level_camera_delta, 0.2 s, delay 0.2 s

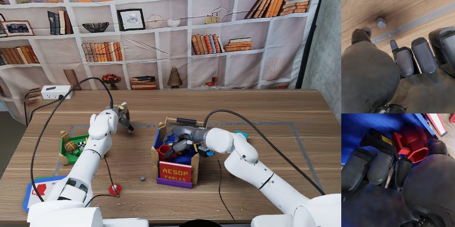R -24 828 680, -51 84 -20, 3 -21 -98, 42, tips -63 -139 232, -64 -196 232, -28 -136 138, -7 -141 132, 7 -152 120. L -198 916 898, 11 99 5, -42 1 91, 45, tips -69 140 222, -68 195 222, -32 148 126, -15 158 120, 5 162 111. Camera 963, -1 68 73, 100 1 0

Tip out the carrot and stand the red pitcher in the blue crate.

R499500500500500500509t500500500m500500500 L500500500500500500503t500500500i500500500m500500500r500500500
